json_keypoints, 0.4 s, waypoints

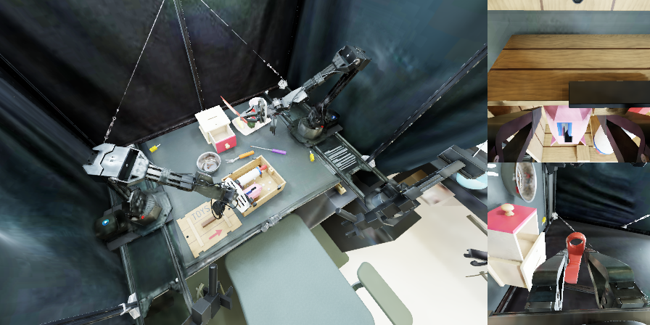R 114 -92 217, 20 97 -13, -14 16 98, 22. L -173 52 65, 5 -51 -86, 100 9 1, 62. Camera -434 216 837, 45 -26 -85, -50 -87 0
{"right": {"points": [90.2, -208.2, 232.6, 117.0, -95.0, 196.3, 111.0, -88.2, 237.2]}, "left": {"points": [-179.4, 112.5, 167.9, -132.4, 55.2, 65.1, -213.6, 47.9, 64.3]}}

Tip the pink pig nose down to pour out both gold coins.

{"right": {"points": [69.0, -196.4, 183.4, 70.6, -76.1, 177.9, 63.1, -76.8, 196.6]}, "left": {"points": [-180.4, 115.9, 165.0, -135.1, 58.2, 61.5, -217.2, 52.4, 61.5]}}
